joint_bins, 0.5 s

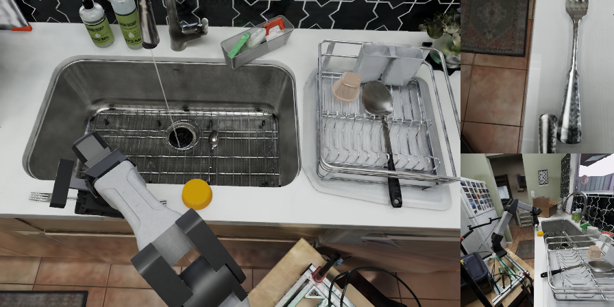R joints -1 133 106 -42 -24 -46, 502 37 262, 33 41 -85, 76 -65 -2, 31. Camera 150 0 1001, 33 -31 -89, -69 -73 0

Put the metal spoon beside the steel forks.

128 128 127 129 128 128 103
